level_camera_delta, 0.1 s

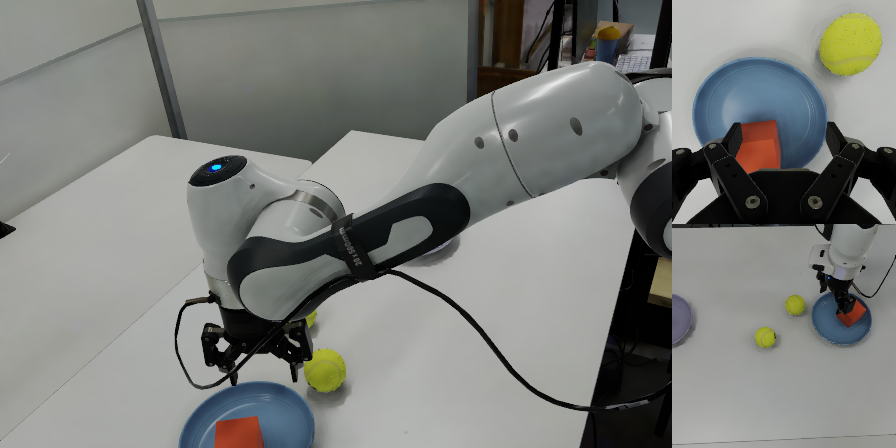R -162 658 613, 0 100 1, 100 0 -2, 85. Camera 760, -5 55 84, 100 9 0

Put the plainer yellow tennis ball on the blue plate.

R566501558499509499501
